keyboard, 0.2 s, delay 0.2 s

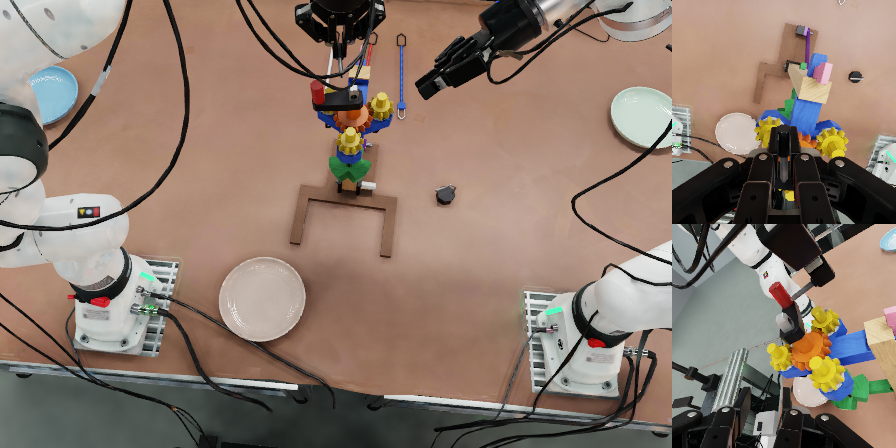R 146 619 491, -77 52 -37, 1 60 80, 31. L 13 613 561, 0 100 6, 100 -1 7, 12. Camera 1153, 1 92 39, 100 -1 0

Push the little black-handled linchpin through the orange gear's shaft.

R> x1 L> d1 f5 s3 x12
